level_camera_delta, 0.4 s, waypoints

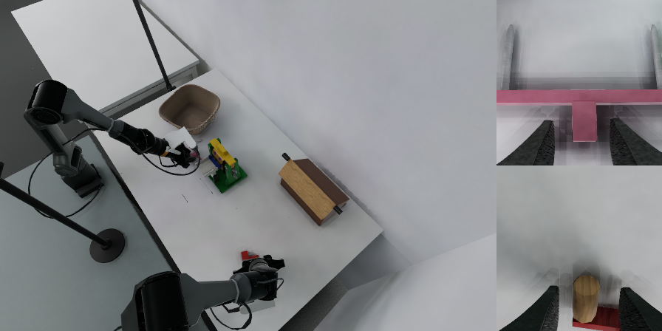R 20 881 169, -4 93 36, -97 4 -23, 41. L -229 887 560, 45 84 29, 56 -1 -83, 38. Camera 902, -1 86 50, 100 1 0

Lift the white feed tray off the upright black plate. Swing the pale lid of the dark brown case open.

R500505498498499501504 L495504505500495501503
